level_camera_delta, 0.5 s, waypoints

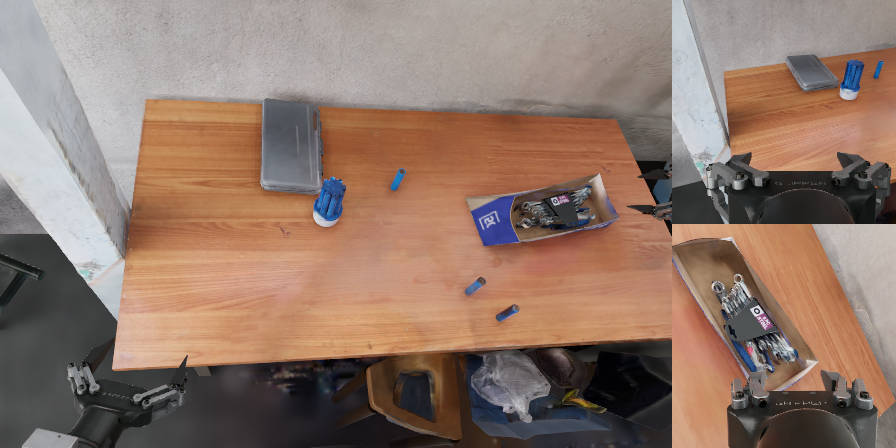R 756 714 510, -24 83 50, 32 -42 85, 66. L -152 679 146, 16 57 81, 98 0 -20, 102. Camera 859, 14 87 46, 99 -16 0

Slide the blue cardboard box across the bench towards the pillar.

R526507526497476476499
